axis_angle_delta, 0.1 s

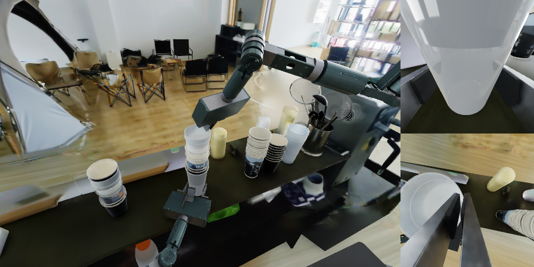R 597 -225 306, 49 13 -86, 26 -96 1, 5. L 585 -181 35, 81 -58 -7, -58 -81 0, 62. Base. Head -20 35. Camera 99 -19 654, 77 -28 -57, -33 -94 1

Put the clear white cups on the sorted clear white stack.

right position: 0.0 0.1 0.1; rotation: 0.36 -0.79 0.50 0.1; gripper: 0.2
left position: 0.0 0.0 0.0; rotation: 0.17 0.17 -0.97 0.1; gripper: 5.9
head: 0.1 -0.1
